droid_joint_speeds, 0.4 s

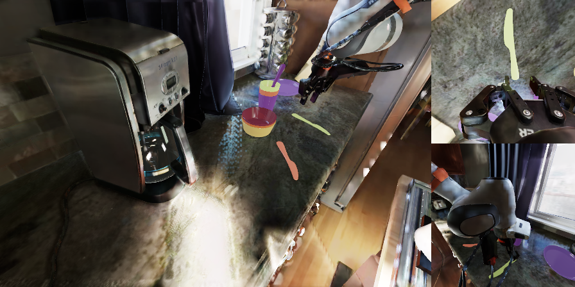R joints -11 -1 -15 -141 0 151 0, 473 -224 85, 16 -8 -98, 44 90 0, 45. Camera 258 541 428, 52 -60 -61, -75 -67 1

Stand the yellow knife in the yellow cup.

[-0.03, 0.17, 0.02, 0.15, 0.04, -0.18, -0.24, 0.50]
